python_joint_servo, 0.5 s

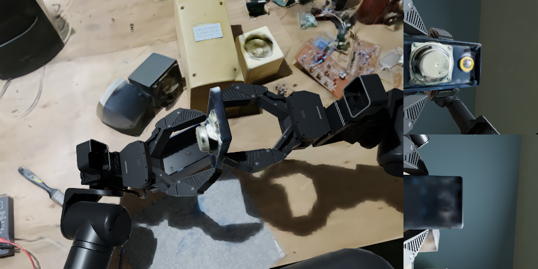R joints -59 -73 107 -114 -63 -50 35, 327 -57 306, 10 98 18, 99 -11 1, 83. L joints -9 16 -30 -88 44 -16 -74, 324 -58 266, -9 -88 47, -99 11 0, 90. Camera 146 20 813, 33 -10 -94, -29 -96 0
right.servo_j([-1.030, -1.277, 1.859, -1.984, -1.100, -0.865, 0.605])
right.gripper.move(0.083)
left.servo_j([-0.149, 0.288, -0.519, -1.530, 0.760, -0.284, -1.291])
left.gripper.move(0.090)

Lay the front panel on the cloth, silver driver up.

right.servo_j([-1.030, -1.277, 1.858, -1.984, -1.100, -0.865, 0.605])
right.gripper.move(0.041)
left.servo_j([-0.143, 0.289, -0.519, -1.536, 0.758, -0.286, -1.282])
left.gripper.move(0.043)
